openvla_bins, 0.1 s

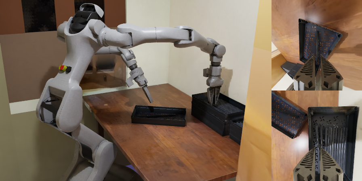R 482 73 1941, 2 94 34, 91 -16 39, 19. L 103 67 2094, 47 88 1, -11 5 99, 22. Base. Camera 888, 0 -94 -34

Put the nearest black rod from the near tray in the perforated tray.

128 128 128 128 128 128 41 125 116 130 125 128 126 48 128 128 128
